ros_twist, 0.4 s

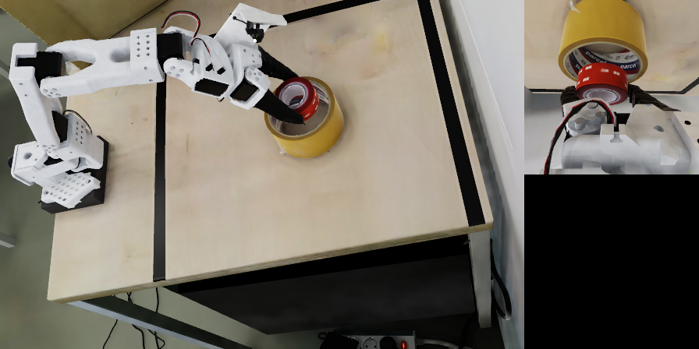R 332 10 77, 63 3 -78, -5 100 0, 51. Camera 479 -377 637, -29 43 -85, 94 -4 -34

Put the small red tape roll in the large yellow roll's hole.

twist: {linear: {x: -0.005, y: 0.006, z: -0.015}, angular: {x: 0.00, y: 0.02, z: -0.01}}
gripper: {position: 0.038}
